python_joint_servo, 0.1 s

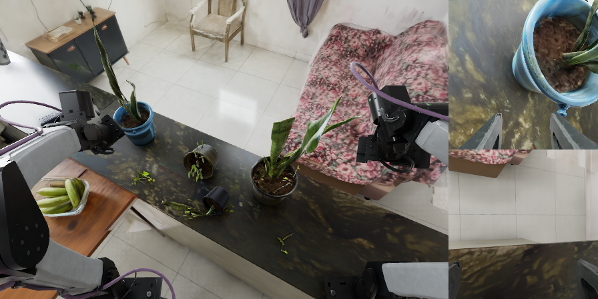R joints 0 81 67 -61 32 17, 288 -398 200, 23 -53 -82, -42 -81 41, 89. L joints 11 91 60 -18 4 -31, 417 383 153, 65 7 -76, 51 -77 38, 35. Camera -42 41 692, 59 0 -80, -1 -100 0
right.servo_j([0.005, 1.411, 1.174, -1.067, 0.560, 0.304])
right.gripper.move(0.089)
left.servo_j([0.194, 1.587, 1.039, -0.310, 0.063, -0.539])
left.gripper.move(0.035)

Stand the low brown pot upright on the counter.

right.gripper.move(0.090)
left.servo_j([0.206, 1.465, 0.853, -0.155, 0.239, -0.645])
left.gripper.move(0.036)
